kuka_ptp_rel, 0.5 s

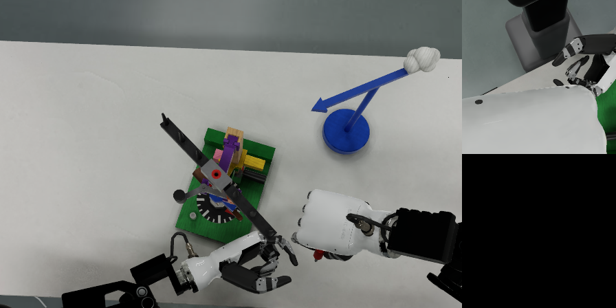R joints 87 -56 21 114 -98 43 25, 275 -122 216, -42 5 -91, 42 90 -14, 13, tips -42 134 182, -43 171 195, -48 131 147, -67 136 137, -87 143 129. L joints -30 20 -12 -95 40 13 -18, 248 -86 167, -27 -89 37, 89 -38 -24, 22, tips 18 113 196, 17 170 199, 28 130 154, 49 134 148, 71 139 144. Camera 195 9 956, 30 2 -96, 6 -100 0

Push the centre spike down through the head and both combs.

R: PTP_REL {A1 16.52, A2 7.80, A3 0.86, A4 -16.94, A5 1.46, A6 3.95, A7 6.70}
R: GRIP(0.0)
L: PTP_REL {A1 4.94, A2 22.27, A3 -2.48, A4 -3.48, A5 -5.31, A6 -16.06, A7 -12.33}
L: GRIP(29.1)
